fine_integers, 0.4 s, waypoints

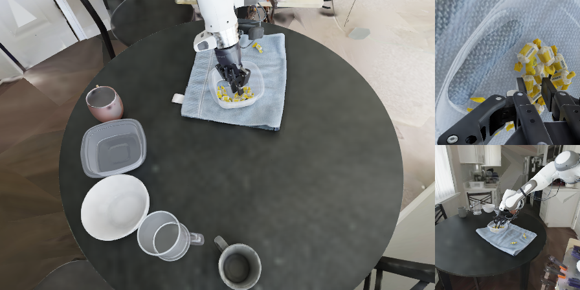R 690 -58 38, 24 26 -93, 63 69 36, 24. Camera 1220 -106 676, -45 -1 -89, -4 100 0
69047,-5798,3750,10802,27619,5111,2438

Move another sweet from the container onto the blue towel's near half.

69093,-5823,2455,10777,27579,5209,2408
